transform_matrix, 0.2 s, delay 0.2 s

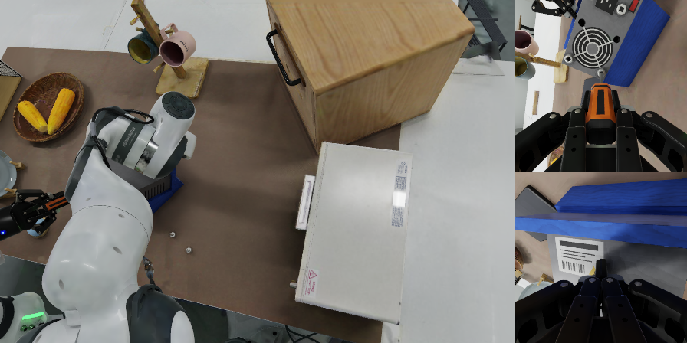R 517 -27 116, -12 62 -78, -71 -60 -36, 0. L 363 156 157, 69 -50 -52, -63 -6 -78, 25. Camera 254 -572 924, 31 24 -92, 20 -96 -18
right matrix: 0.691 -0.713 -0.122 0.517 -0.509 -0.599 0.618 -0.027 -0.513 -0.365 -0.777 0.116; gripper: 0.000
left matrix: -0.360 -0.626 0.691 0.363 -0.862 -0.060 -0.503 0.156 0.356 -0.777 -0.518 0.157; gripper: 0.025

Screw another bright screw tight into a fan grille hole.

right matrix: 0.686 -0.714 -0.139 0.509 -0.502 -0.603 0.619 -0.022 -0.526 -0.355 -0.773 0.109
left matrix: -0.718 -0.086 0.691 0.365 -0.552 0.675 -0.489 0.158 -0.425 -0.733 -0.532 0.153; gripper: 0.000
